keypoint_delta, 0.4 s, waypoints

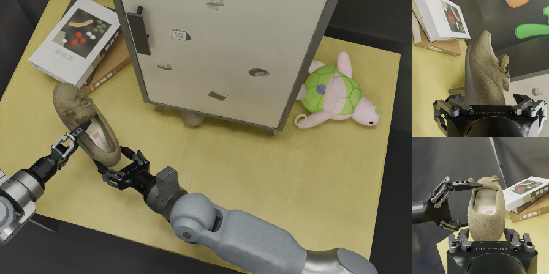R -243 1049 351, -73 33 60, 69 35 64, 67. L -292 1027 407, 52 31 80, 42 -91 8, 101. Camera 1283, 0 94 35, 100 0 0

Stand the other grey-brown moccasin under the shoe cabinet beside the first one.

R505501496532519529477490476 L473484458501498501497505499
